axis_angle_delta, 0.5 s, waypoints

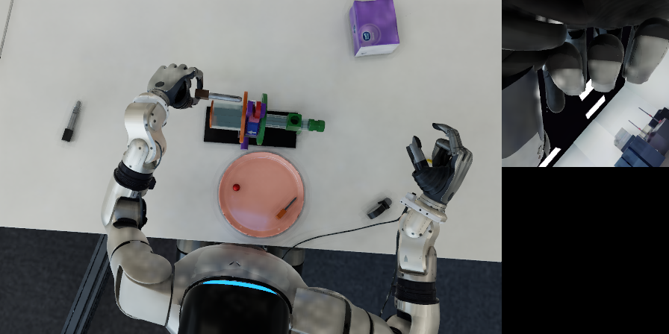R 302 -279 269, 80 56 -20, -57 63 -53, 28, tips -12 -77 125, -13 -118 124, -1 -82 78, 13 -84 74, 29 -88 66. L 358 124 137, 2 -65 -76, 100 5 -1, 15, tips 22 77 131, 19 104 130, 20 80 83, 32 82 74, 44 86 63. Camera 132 -11 899, 12 2 -99, 13 -99 0

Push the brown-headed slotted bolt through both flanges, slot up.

right position: 0.0 0.0 0.0; gripper: 3.1; thumb: 0.0 0.0 0.0; index: 0.0 0.0 0.0; ring: 0.0 0.0 0.0
left position: 0.0 -0.9 0.0; rotation: 0.14 -0.33 0.93 1.7; gripper: 0.0; index: 0.0 0.0 0.0; middle: 0.0 0.0 0.0
